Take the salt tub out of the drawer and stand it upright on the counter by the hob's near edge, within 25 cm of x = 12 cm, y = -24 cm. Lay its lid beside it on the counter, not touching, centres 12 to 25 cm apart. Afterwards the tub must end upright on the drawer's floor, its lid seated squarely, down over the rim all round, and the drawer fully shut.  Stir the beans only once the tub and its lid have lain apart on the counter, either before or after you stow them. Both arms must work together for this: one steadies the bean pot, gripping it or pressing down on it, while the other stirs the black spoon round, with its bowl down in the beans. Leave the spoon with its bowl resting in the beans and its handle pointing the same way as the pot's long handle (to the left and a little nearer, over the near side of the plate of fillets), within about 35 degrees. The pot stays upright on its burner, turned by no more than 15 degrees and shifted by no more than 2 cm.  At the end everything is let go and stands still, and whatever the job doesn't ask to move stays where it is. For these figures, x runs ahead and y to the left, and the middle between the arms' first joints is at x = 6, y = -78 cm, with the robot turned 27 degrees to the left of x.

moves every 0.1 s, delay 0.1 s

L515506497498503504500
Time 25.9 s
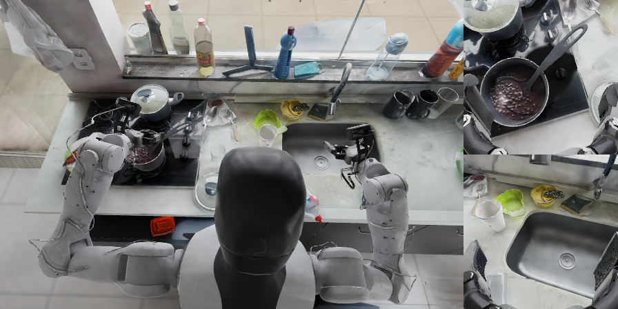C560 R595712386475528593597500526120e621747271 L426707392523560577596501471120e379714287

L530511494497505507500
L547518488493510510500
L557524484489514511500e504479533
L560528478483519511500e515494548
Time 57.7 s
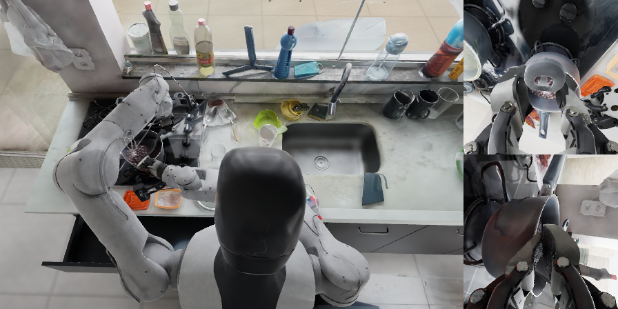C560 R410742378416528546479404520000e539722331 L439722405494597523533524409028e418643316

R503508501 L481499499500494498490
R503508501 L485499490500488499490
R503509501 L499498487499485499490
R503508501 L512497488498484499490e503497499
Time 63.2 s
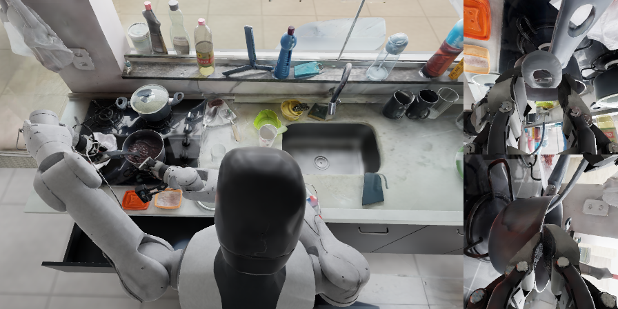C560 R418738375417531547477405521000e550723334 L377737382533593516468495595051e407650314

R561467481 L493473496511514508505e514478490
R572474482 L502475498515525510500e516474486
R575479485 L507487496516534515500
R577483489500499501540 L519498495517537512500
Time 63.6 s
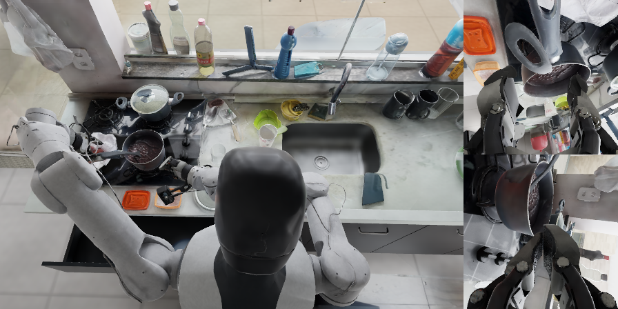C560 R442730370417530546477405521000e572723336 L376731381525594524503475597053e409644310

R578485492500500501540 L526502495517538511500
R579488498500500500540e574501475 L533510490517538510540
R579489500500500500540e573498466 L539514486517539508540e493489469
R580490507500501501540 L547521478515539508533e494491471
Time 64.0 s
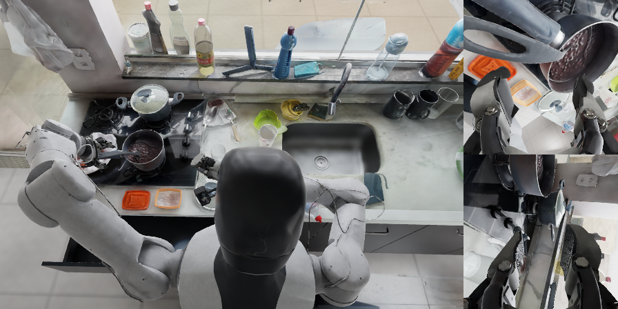C560 R474725368416530545477405521056e602722328 L386734378524592532560460570085e411637300

R579491510500501500540 L555525476514539509514
R579492516500502499540 L558529470512538511505
R579491520500502499534 L556532466510536512500
R576491525500502500519 L553533464509536513500
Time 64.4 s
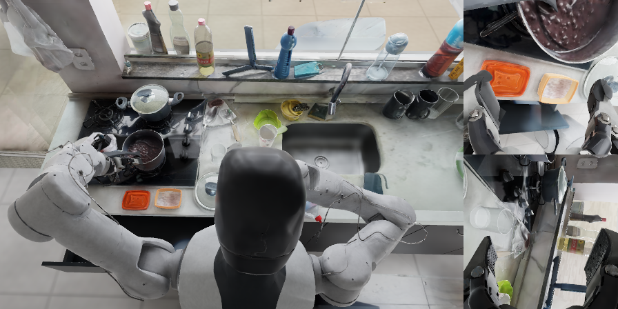C560 R505721372415530544477405522113e625716310 L407746368526590535592466517098e413634294

R572491529501502500506 L550532465509538514500e507496499
R555493526 L543527471509540512500e497502500
R541494522 L537522477509541510500
R520496510 L526516484508541507500
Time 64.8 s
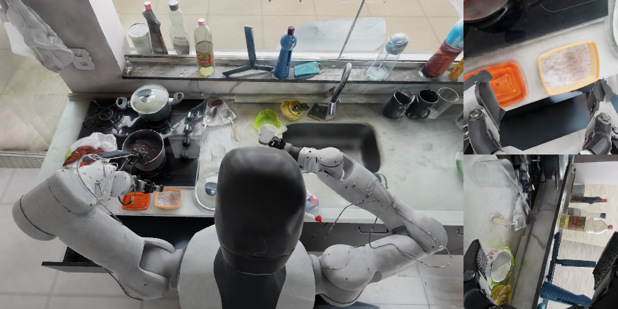C560 R527719382416530545478405522119e634710297 L424757357527590533590489458098e414633295

R508498505 L520512487506542505500
L511507494505542503500
L507503498504543502500
L503500502504542501500
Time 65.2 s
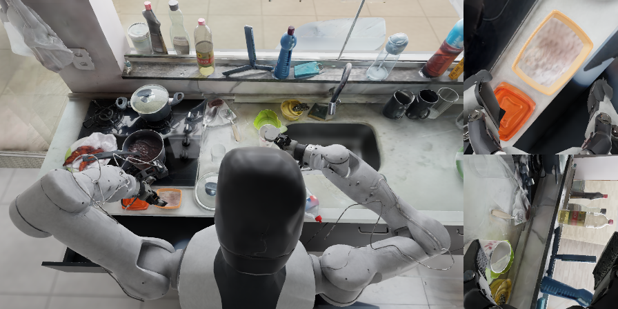C560 R529718383416530546478405522119e635709296 L429761351539591515539499408098e407639297

L503498503503542500500e472524503
L503502503502534499500e477523507
L506506504501525498500
L505505502500512499500
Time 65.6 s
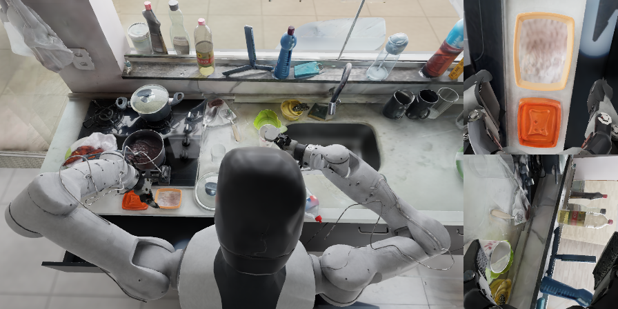C560 R529718383416530546478405521119e635709296 L430762351542591498495500400098e400645299

L504501502
hold
hold
hold
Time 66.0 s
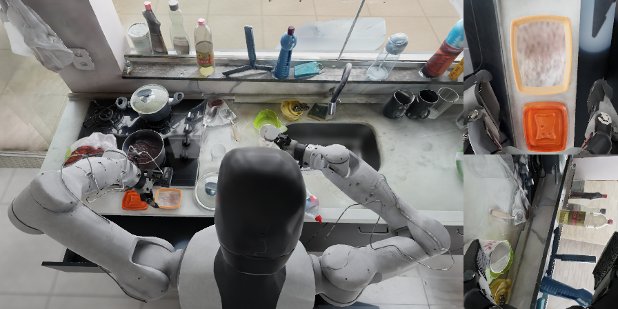C560 R529718383416530546478405521119e635709296 L431762351543590498494500400099e399647302

L506511501
L512522500501501500500
L513525497
L512522496
L509516497
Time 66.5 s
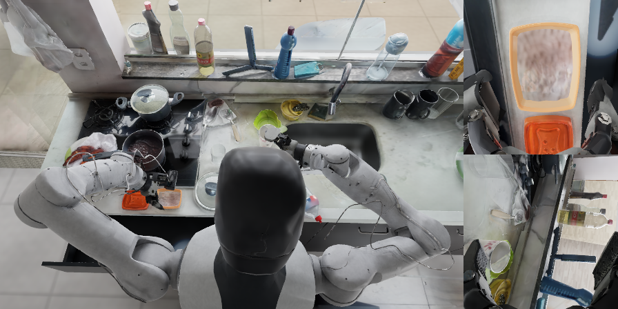C560 R529718383416530546478405521119e635709296 L435771352542591499494502400098e399651306

L507512497
L504506499500500499463
L502502499500500499463
L501500499500500500474
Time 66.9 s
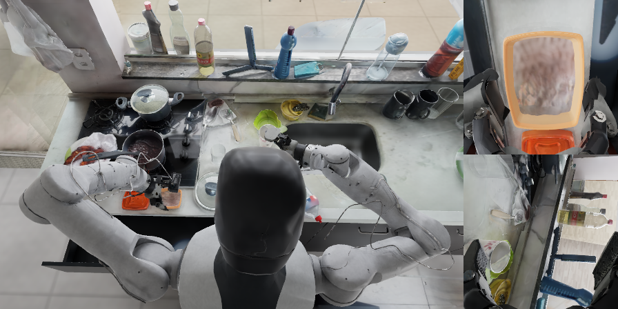C560 R529718383416530546478405521119e635709296 L436774351543590499494502400074e399652308

L500500499500501500489
L500500499500501500488
L500500500500500500488
hold
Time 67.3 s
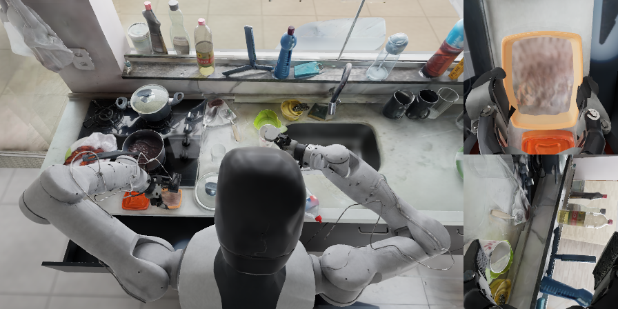C560 R529718383416530546478405521119e635709296 L436773351543590498493501400074e399651306

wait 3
L502491492499500500490
L504482485498501500490
L509483466497502500490
L514489451496503500490
L518505441495503499490
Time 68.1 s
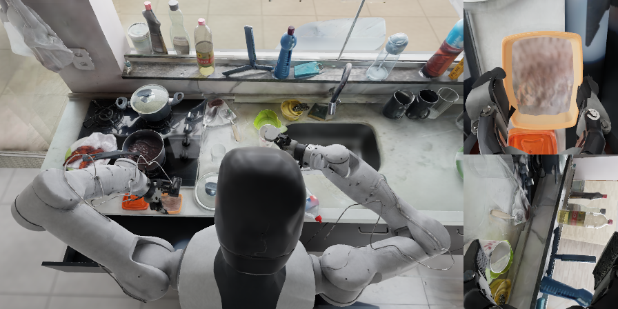C560 R529718383416530546478405521119e635709296 L440768338543590493491497400074e399648302

L519518442496503499490
L518535447496502500490
L518546453496501500490
L515556464498500499490
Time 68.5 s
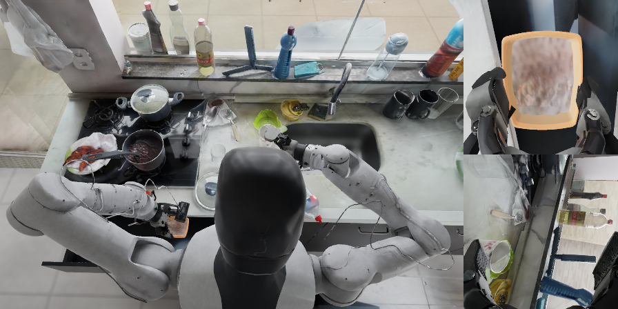C560 R529718383416530546478405521119e635709296 L447784317541590489487494401074e394657304

L512561473500499498490
L506565484501497499490
L502567491502496499490
L498565497503496499490
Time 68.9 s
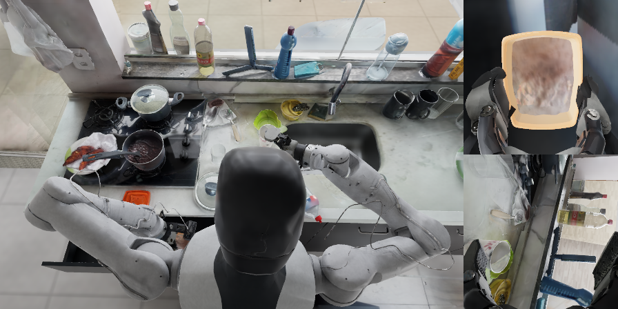C560 R529718383416530546478405521119e635709296 L449807313543590494490498401074e388677311

L496562497503496500490
L497548496e506543511
L499535495e505532507
L500522499
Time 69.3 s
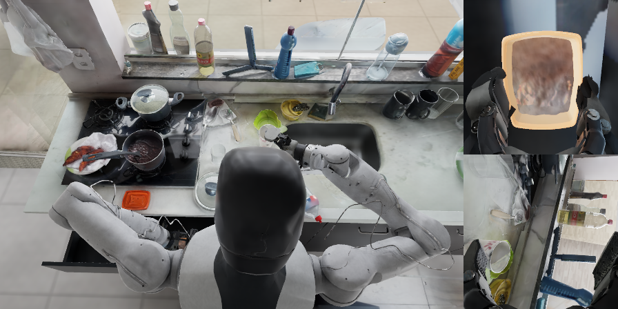C560 R529718383416530546478405521119e635709296 L448827313543590498494501400074e389695316

L500514500
L501506500
L501502500
hold
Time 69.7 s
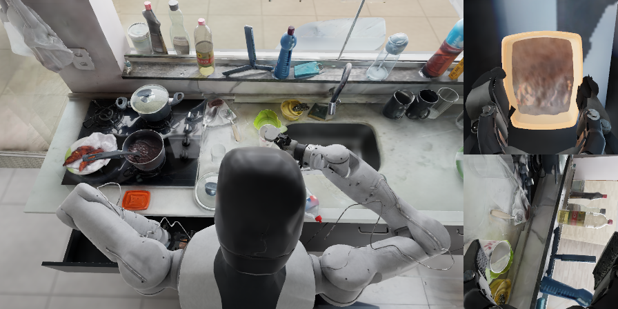C560 R529718383416530546478405521119e635709296 L448830313543590498493501400074e390700317

hold
L501500501501500500526
L501499501501500500526
L498482499500501501523
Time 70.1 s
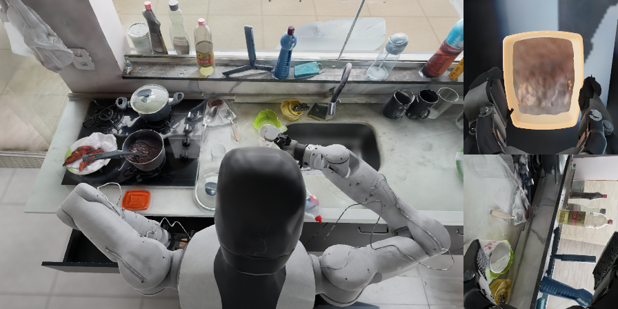C560 R529718383416530546478405521119e635709296 L448830313543590499494502400094e389697316

L496465498500502501509
L489448500500504502500
L483439500499506504500
L480435504501504503500e488440453
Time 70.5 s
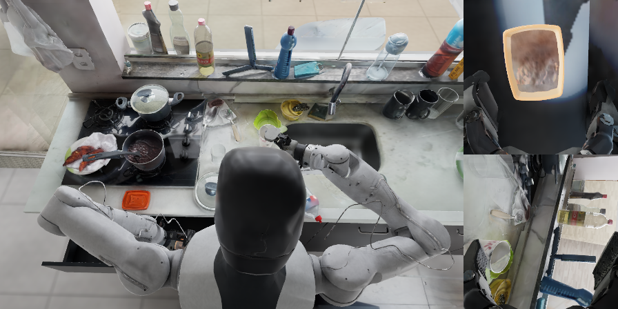C560 R529718383416530546478405521119e635709296 L443812310539592493486498401103e386682308

L477434505501504503500e510426473
L470433508501502502500e529415485
L462434513502500501500e541416486
L456445523503497501500
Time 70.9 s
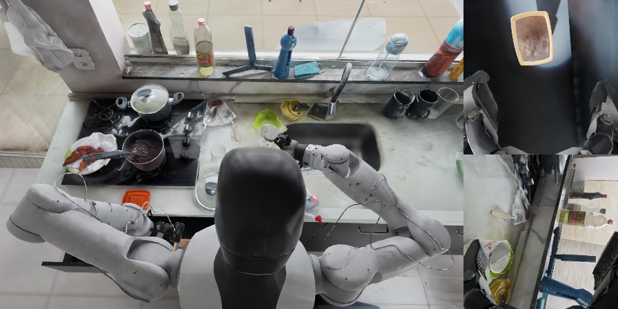C560 R529718383416530546478405521119e635709296 L431784313539592492484498401103e392655298

L455454530502495500500
L453464541502494499500
L453471547503494498500
L454478551503495499500e501503511
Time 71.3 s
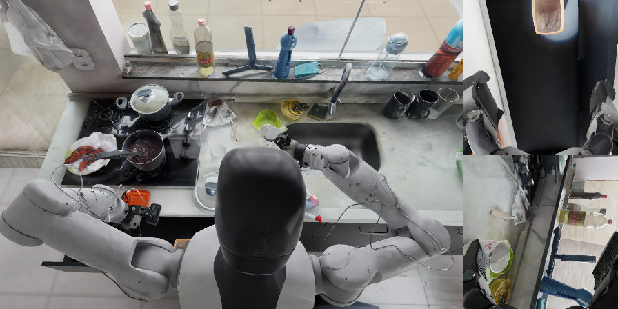C560 R529718383416530546478405521119e635709296 L416771326542591495490499400103e399645296

L456483553502496499500e499510518
L460490550
L464495548
L477503535
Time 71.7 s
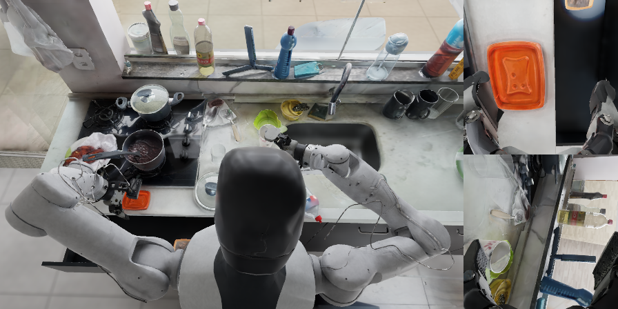C560 R529718383416530546478405521119e635709296 L400765347544590498494501400103e398649302

L486508523
L495507509
L498503503
hold
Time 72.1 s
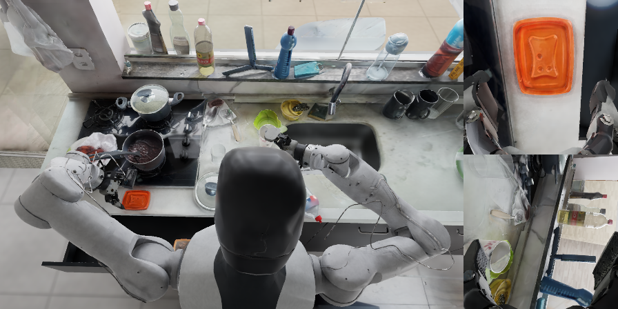C560 R529718383416530546478405521119e635709296 L397767353543590498494501400103e396655306

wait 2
L504512498
L509523497500499500500
L512525496
L511522497
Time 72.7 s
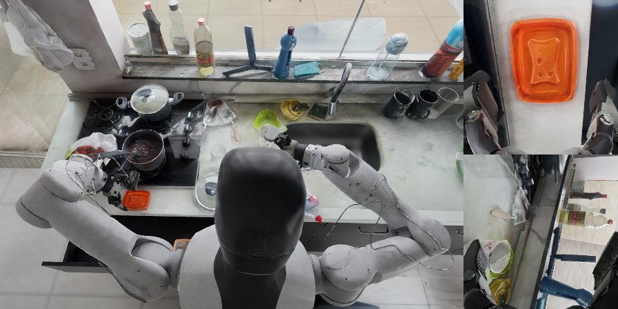C560 R529718383416530546478405521119e635709296 L399775352543590499495501400103e395657308

L509516498
L507512498
L504506499500500500462
L502502499500499500462
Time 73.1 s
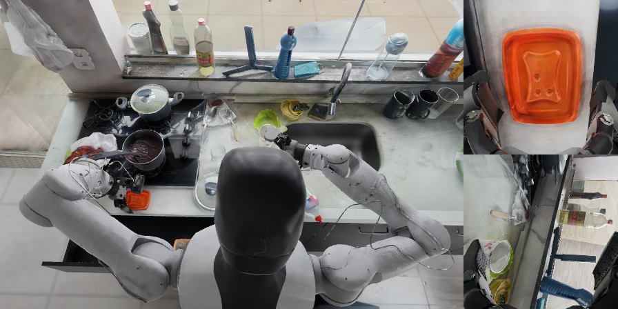C560 R529718383416530546478405521119e635709296 L401779352543590499495501400086e394660309

L502501500500500500474
L501500500500500500487
L500500500500500500487
L500500499500500500487
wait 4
L505489493
L511479486499501501490
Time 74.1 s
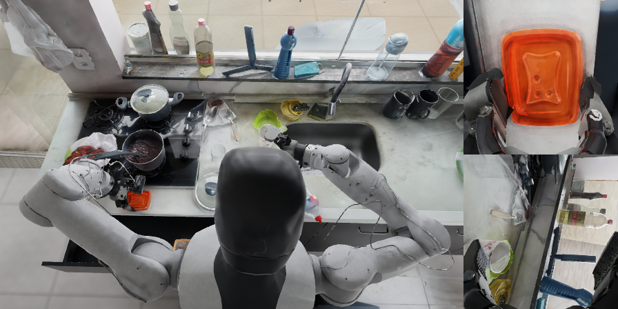C560 R529718383416530546478405521119e635709296 L402778350543590499496500400079e395657307

L525475472498502501490
L536477458498502502490
L544490448497502502490
L547501447497502502490
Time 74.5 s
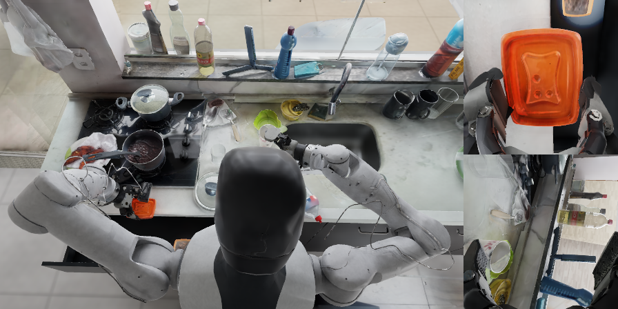C560 R529718383416530546478405521119e635709296 L417771333539592494493497400079e399647301

L548517449
L547528453499501501490
L545543460499501501490
L543551467500501500490
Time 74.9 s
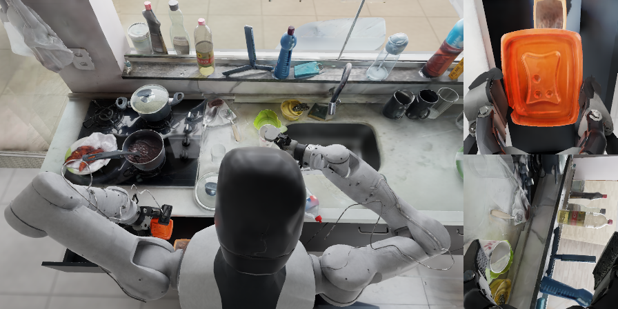C560 R529718383416530546478405521119e635709296 L434785317535593495492498400079e396653302

L538559477501500499490
L535563484501500499490e472578525
L529565494501499500490e484581525
L524565497501499501490
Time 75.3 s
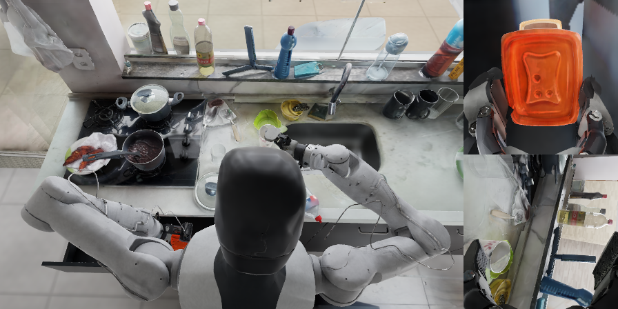C560 R529718383416530546478405521119e635709296 L446810313534594499492501400079e390677312

L516555498
L510543495499501501490
L504523498
L501508498
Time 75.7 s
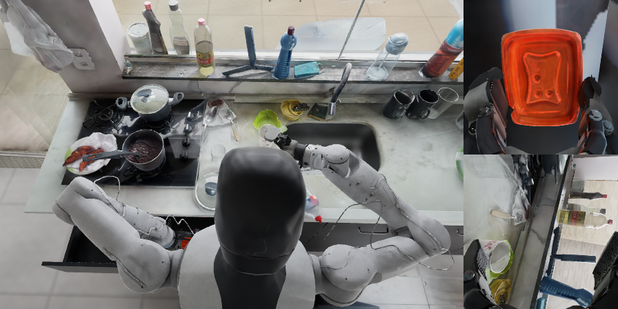C560 R529718383416530546478405521119e635709296 L450824312533594498492501400079e391693319

hold
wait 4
L501503501
L501506501
L500505501
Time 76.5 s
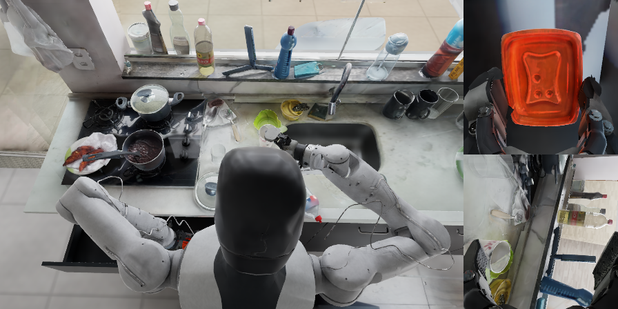C560 R529718383416530546478405521119e635709296 L450825313533594499492501400079e392695320

L497503500
L495502500
L495502500
L493501499
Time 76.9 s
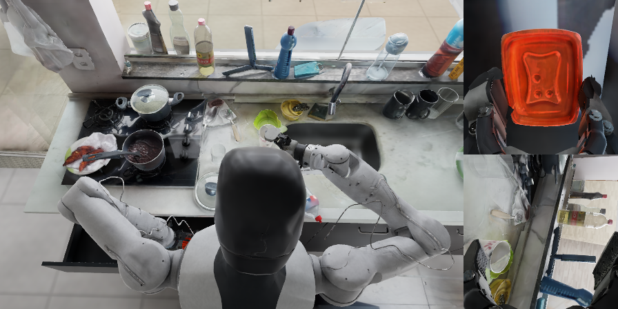C560 R529718383416530546478405521119e635709296 L449826313533594499492502400079e392695320

L492501499
L493501500
L494501501499500499490
L493501501
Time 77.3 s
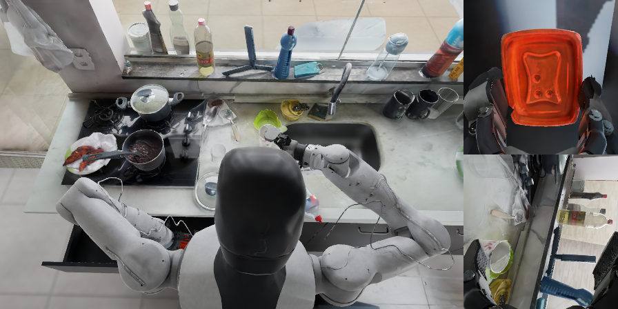C560 R529718383416530546478405521119e635709296 L447826313534594498491501400079e392695320

L493501502
L496503501500499497490
L498504500500499494490
L496506498499499495490
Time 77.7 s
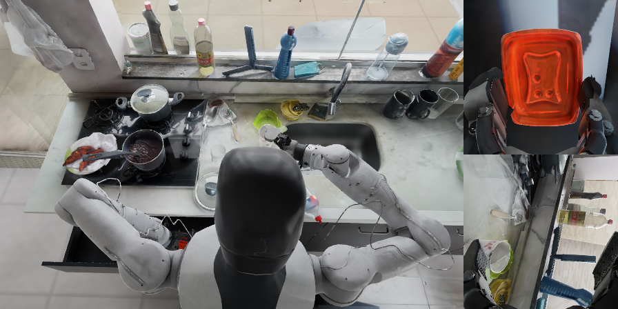C560 R529718383416530546478405521119e635709296 L446827314539592498492501400079e391696319

L497506498499500496490
L498506499
L498506500500500499490
L500500500
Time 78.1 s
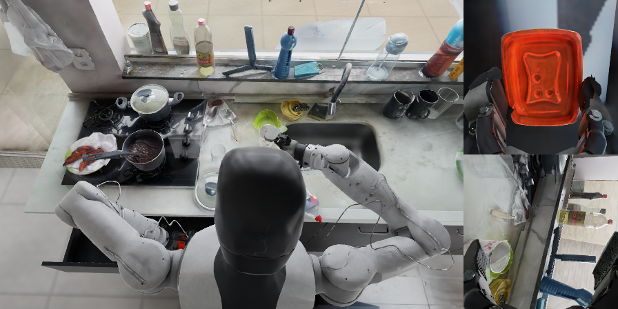C560 R529718383416530546478405521119e635709296 L446829313543590498492501400079e390697318

L500500500
L499500500
L498499500
L498498500
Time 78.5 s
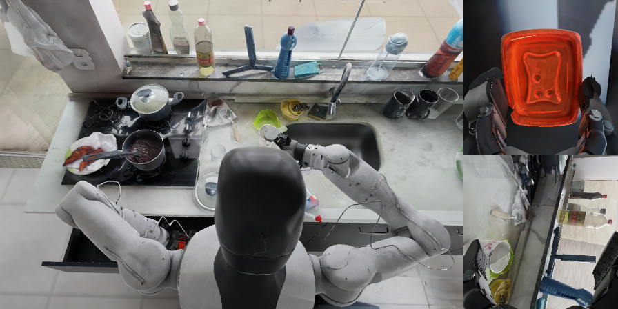C560 R529718383416530546478405521119e635709296 L446828314543590498492501400079e390697318

L498498500
L498498499
hold
hold
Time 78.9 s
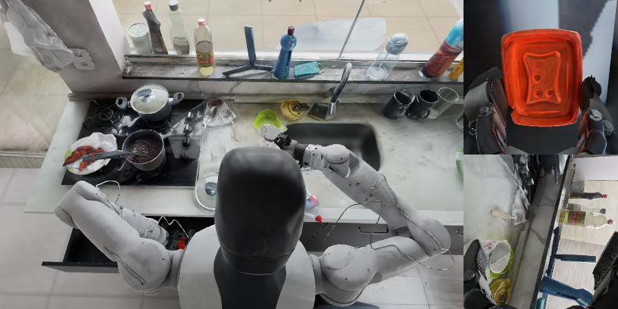C560 R529718383416530546478405521119e635709296 L446828314543590498492501400079e390697318

hold
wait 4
L500500500500500499525
L500500500500500499525
L499483500502502499518
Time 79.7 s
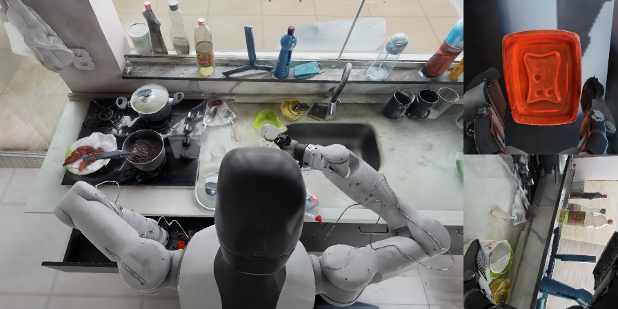C560 R529718383416530546478405521119e635709296 L446828313544590498492501400099e389694316

L498465500504504498500
L498448494507509492460
L495439488510514488460
L494439478507509489460e496444468
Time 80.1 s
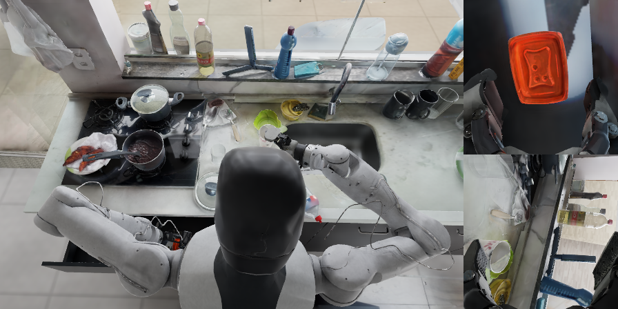C560 R529718383416530546478405521119e635709296 L444809309552586498478511403072e386681308

L493441471505506492460e516439493
L490454462503503496460
L487467454502501499460
L489490452503500500470
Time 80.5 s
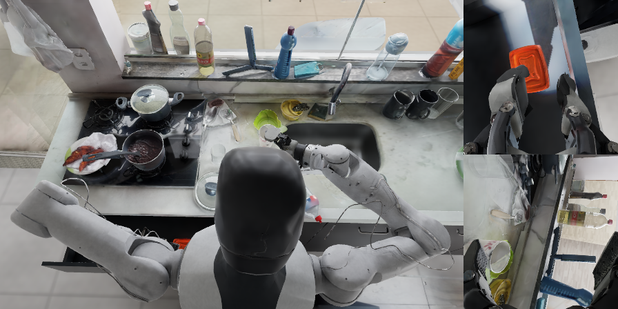C560 R529718383416530546478405521119e635709296 L441790295558581501474520406015e388665303

L489508454504499502485e492518503
L492523463505497502500e482535495
L493532469506498503500
L495530483506498502500
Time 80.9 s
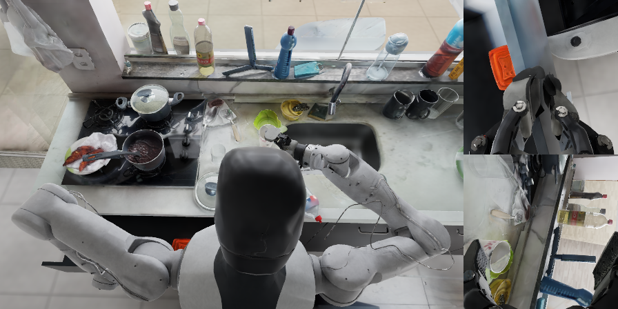C560 R529718383416530546478405521119e635709296 L437799279555583510474529408000e384672300

L499524493505498502500
L500513500503500501500
L501504499
hold
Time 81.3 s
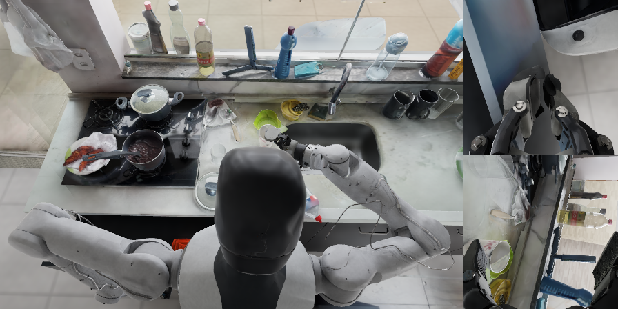C560 R529718383416530546478405521119e635709296 L437804279554583514474532409000e380679295

hold
hold
hold
L500501509502500500500
L500503518505499500500
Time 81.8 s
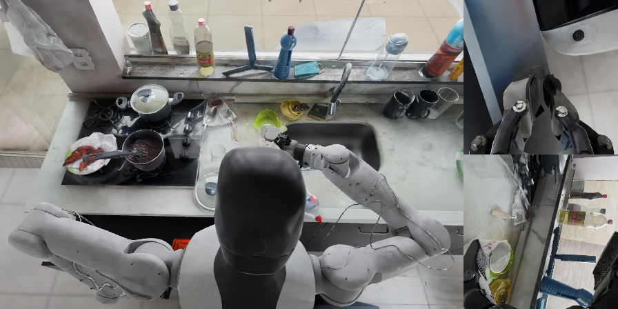C560 R529718383416530546478405521119e635709296 L437805280554583515474533409000e379680294

L501504526507499499500
L501505530508499499500
L501506543512499499500
L501506549514499499500
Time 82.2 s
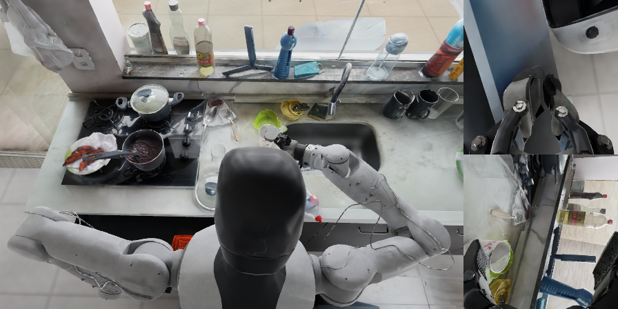C560 R529718383416530546478405521119e635709296 L438807291555580524476543413000e378682291

L500507552514498500500e496512493
L500507553514498500500e496514490
L501506550513498499500
L500507548513498499500
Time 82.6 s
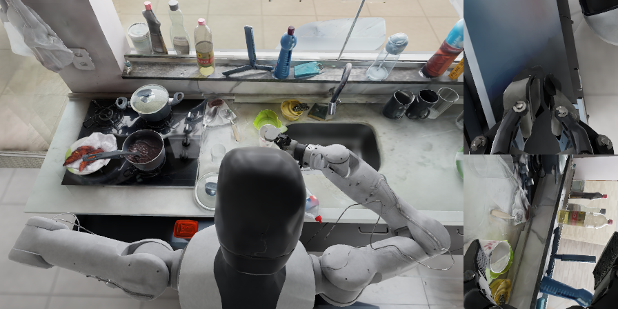C560 R529718383416530546478405521119e635709296 L438810310555574539478558422000e376690284

L501506549513498499500
L500505552514497498500
L500504553514497498500
L499504552513497499500
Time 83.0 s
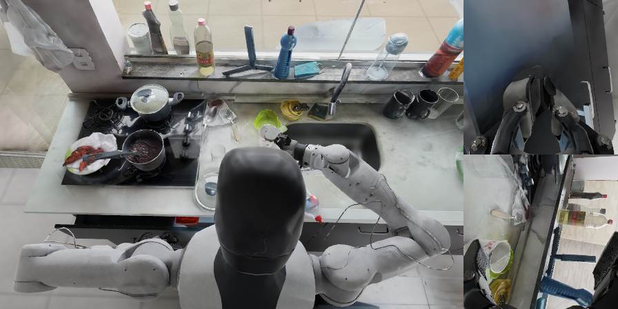C560 R529718383416530546478405521119e635709296 L439813325556566550481569430000e376700272

L499502542511498499500e509537468
L499500534509498499500e509530477
L498499519505498499500
L499499507
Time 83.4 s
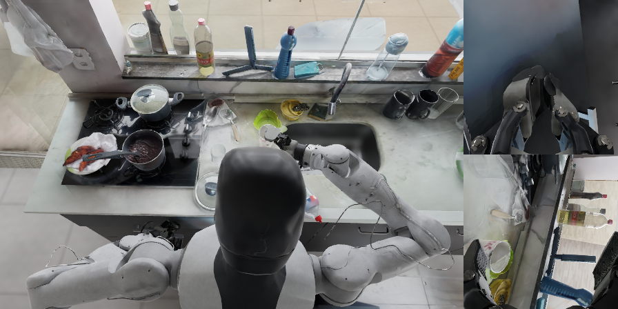C560 R529718383416530546478405521119e635709296 L439815337555560558483577438000e378711263

L499499503
L500498502
L500498502
L500498502
L500499502
L500499502
L500499502
L500499503
L500499505
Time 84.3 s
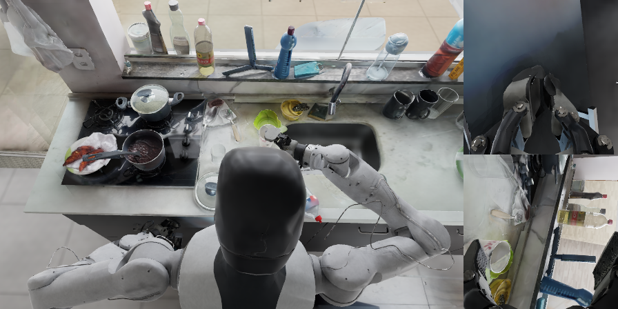C560 R529718383416530546478405521119e635709296 L439814338555559559483577439000e379712262

L500500506
L500500506
L500500505
L500501504
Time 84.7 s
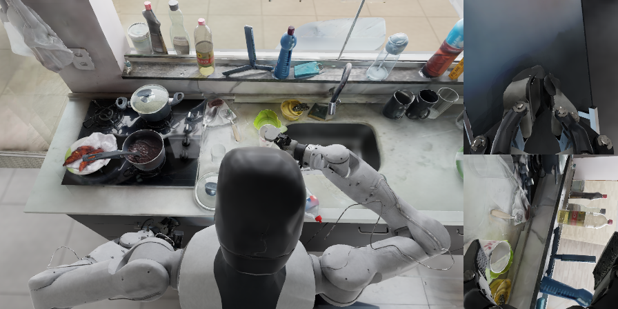C560 R529718383416530546478405521119e635709296 L439814340555559559483577439000e379713262

L500500500
L500500500
hold
hold
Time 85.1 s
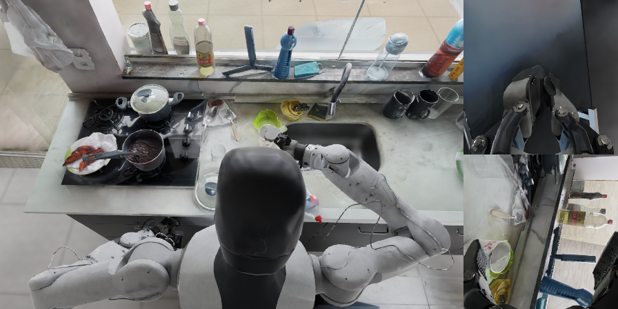C560 R529718383416530546478405521119e635709296 L439814340555559559483577439000e379712262

L499499486499500500540
L499498471498500500540
L499497454494501502540
L500495445490501502540
